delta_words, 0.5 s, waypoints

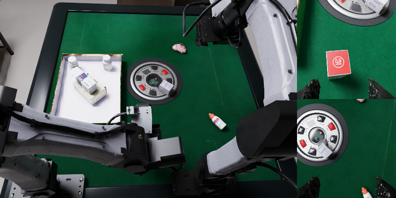R 200 426 464, -9 90 43, 98 1 18, 58. L 32 602 265, 9 69 72, 99 -16 4, 50. Camera 704, 6 85 52, 100 -7 0

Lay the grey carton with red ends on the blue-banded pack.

R right 0 tipaway 0 L left 4 down 43 away 18 tipnear 2 ccw 5 tipleft 8 close 1
